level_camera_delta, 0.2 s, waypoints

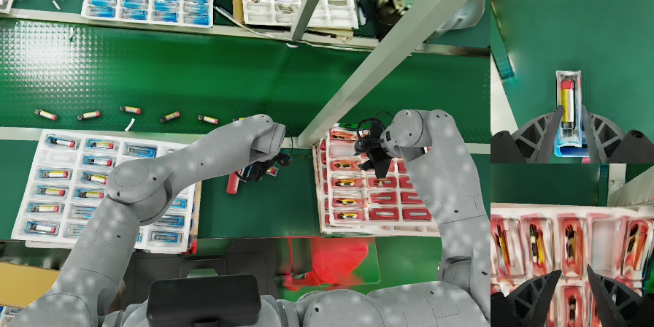R 443 788 246, -2 100 2, 0 -2 100, 36. L 193 928 250, 21 98 -5, -33 2 -94, 26. Camera 971, 13 95 27, 99 -14 0

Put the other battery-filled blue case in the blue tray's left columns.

R500500500500500500501 L475462504501500500489
